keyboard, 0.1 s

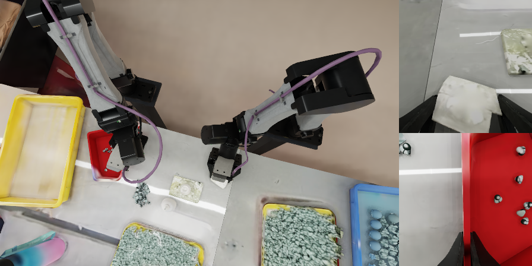R -238 708 114, -23 95 -20, -93 -16 32, 5. L 72 730 25, -19 63 -75, -96 2 27, 58. Camera 745, 0 97 24, 100 0 0

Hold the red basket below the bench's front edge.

R> x5 L> x41
